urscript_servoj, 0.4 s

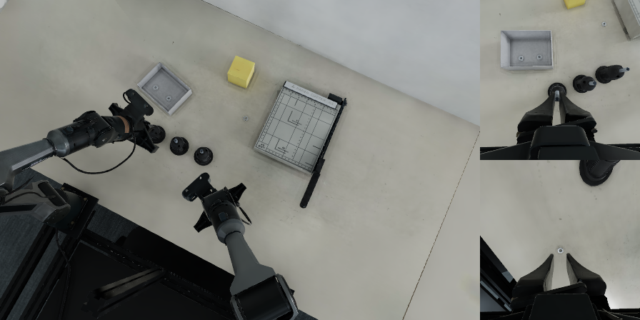R joints 52 96 -48 1 42 -17, 174 -77 49, 2 3 -100, 93 -38 1, 21. L joints -21 84 -37 -1 24 1, 282 195 89, 38 -14 -92, -35 -94 0, 6. Camera 130 -156 1101, 17 8 -98, 43 -90 0
servoj([0.9102, 1.6807, -0.8372, 0.0121, 0.7379, -0.2982]) # right
rq_move(202) # right
servoj([-0.3632, 1.4662, -0.6423, -0.0171, 0.4114, 0.0190]) # left
rq_move(238) # left

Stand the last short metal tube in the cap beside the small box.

rq_move(198) # right
servoj([-0.3645, 1.4786, -0.6275, -0.0311, 0.3977, 0.0346]) # left
rq_move(255) # left
